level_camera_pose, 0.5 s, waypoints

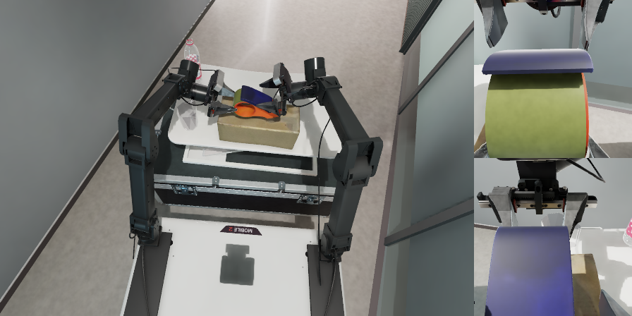R 91 682 614, -94 32 12, 13 1 99, 83. L 1 721 620, 96 24 -10, -10 -1 -99, 59. Camera 935, 1 88 48, 100 -1 0
R523670404406532512513501599083 L500680405596524490490499401059

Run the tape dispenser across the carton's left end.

R556674401419532549552500585031 L497679405592532523526494404018
